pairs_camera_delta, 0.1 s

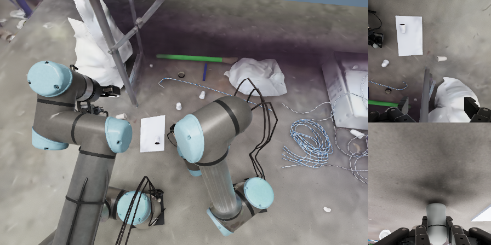R -14 2 1097, -8 -37 93, -99 12 -4, 30. L -298 -103 720, -4 -3 100, -100 9 -4, 88. Camera 1007, -2 -47 -88

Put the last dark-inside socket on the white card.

R: position x=+0 y=-2 z=-3 rotation rx=-0.7 ry=+0.2 rz=-0.5 grip=-30
